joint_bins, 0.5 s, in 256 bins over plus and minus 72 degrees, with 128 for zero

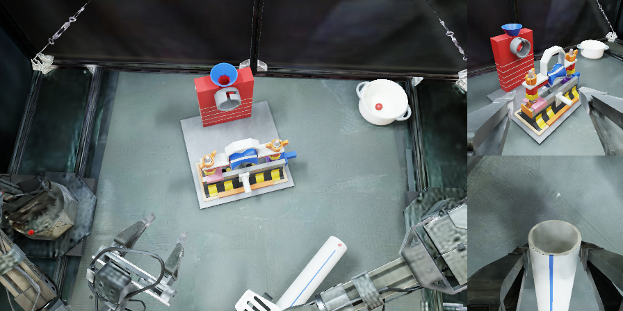R joints 26 31 -14 0 84 -24, -202 -71 76, 9 -19 -98, 63 77 -9, 43. L joints -50 7 28 73 105 -132, -58 150 244, 89 -46 -7, -46 -89 5, 59. Camera -180 24 943, 36 2 -93, 5 -100 0

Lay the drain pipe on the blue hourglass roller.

125 124 127 120 135 91 0 128 128 128 128 128 128 255
